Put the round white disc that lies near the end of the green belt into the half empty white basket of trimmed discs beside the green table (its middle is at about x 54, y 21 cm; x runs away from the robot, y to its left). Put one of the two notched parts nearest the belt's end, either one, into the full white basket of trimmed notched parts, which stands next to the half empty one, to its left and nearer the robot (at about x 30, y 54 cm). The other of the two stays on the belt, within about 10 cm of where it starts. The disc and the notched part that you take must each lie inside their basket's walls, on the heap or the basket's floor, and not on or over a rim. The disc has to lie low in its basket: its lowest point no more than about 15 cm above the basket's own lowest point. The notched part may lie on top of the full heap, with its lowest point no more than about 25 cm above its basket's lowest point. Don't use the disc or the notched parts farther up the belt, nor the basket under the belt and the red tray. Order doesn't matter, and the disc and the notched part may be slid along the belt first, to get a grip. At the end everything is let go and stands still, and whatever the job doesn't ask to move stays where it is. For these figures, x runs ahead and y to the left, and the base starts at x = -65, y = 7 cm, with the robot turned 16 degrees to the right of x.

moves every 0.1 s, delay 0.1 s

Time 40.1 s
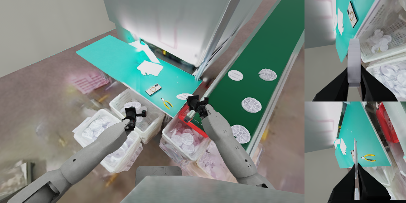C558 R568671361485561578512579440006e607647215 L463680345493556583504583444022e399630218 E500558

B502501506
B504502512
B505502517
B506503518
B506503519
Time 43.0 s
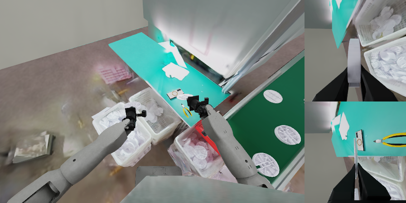C558 R568672360485562577512579440006e607647214 L463680345493556583504583444022e399630218 E500558

B507502519
B507502519
B507503519
B507503518
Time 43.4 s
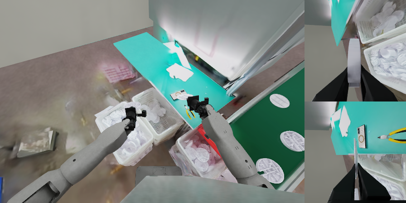C558 R568672360485562577512579440006e607647214 L463680345493556583504583444022e399630218 E500558

B507503518
B507503518
B507502518
B508502519
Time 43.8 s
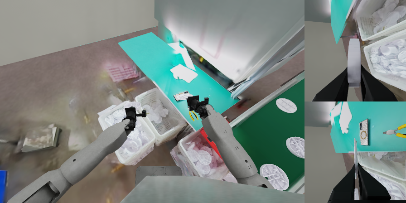C558 R568672360485562577512579440006e607647214 L463680345493556583504583444022e399630218 E500558

B508502519
B508503519
B507503519
B507503518
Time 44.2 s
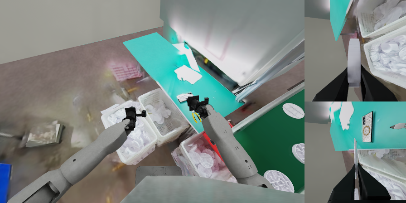C558 R568672360485562577512579440006e607647214 L463680345493556583504583444022e399630218 E500558

B507503518
B507502518
B507502519
B507502519
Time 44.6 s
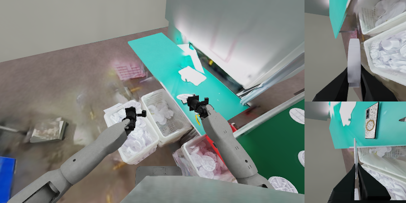C558 R568672360485562577512579440006e607647214 L463680345493556583504583444022e399630218 E500558

B507502519
B508503519
B508503518
B508503518
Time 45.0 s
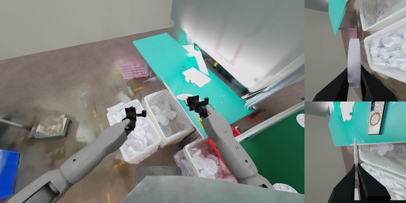C558 R568672360485562577512579440006e607647214 L463680345493556583504583444022e399630218 E500558

B507503518
B507502519
B507502519
B507502519
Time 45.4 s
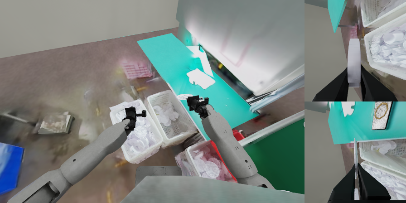C558 R568672360485562577512579440006e607647214 L463680345493556583504583444022e399630218 E500558

B507502518
B507502518
B508502518
B508502519
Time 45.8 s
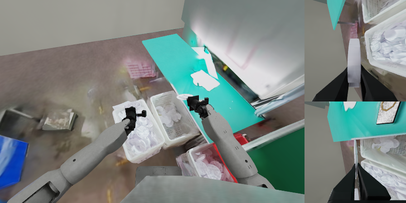C558 R568672360485562577512579440006e607647214 L463680345493556583504583444022e399630218 E500558

B508503519
B507503519
B507503518
B507502518
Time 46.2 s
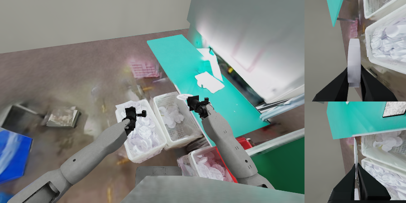C558 R568672360485562577512579440006e607647214 L463680345493556583504583444022e399630218 E500558

B507502518
B507502519
B508502519
B508502519
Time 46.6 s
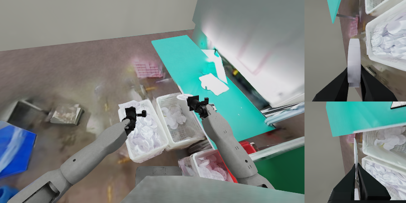C558 R568672360485562577512579440006e607647214 L463680345493556583504583444022e399630218 E500558

B508502519
B506502513
B504501507
hold
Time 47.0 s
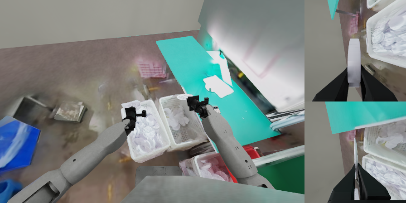C558 R568672360485562577512579440006e607647214 L463680345493556583504583444022e399631218 E500558

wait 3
R500507500e500507499 L500507500e500507500
R500514500e500514499 L500514500e500514500
R500520500e500520499 L500520500e500520500
R500522500e501522499 L500523500e500522500
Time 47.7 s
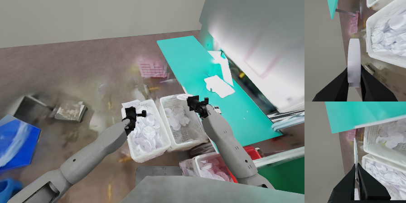C558 R568672360485562577512579440006e607647214 L463680345493556583504583444022e399630218 E500558

R500522500e501522499 L500523500e500522500
R501522500e501523499 L499523500e499522500
R501523500e500523499 L499523500e499522500
R500523500e500523499 L500524500e500523499
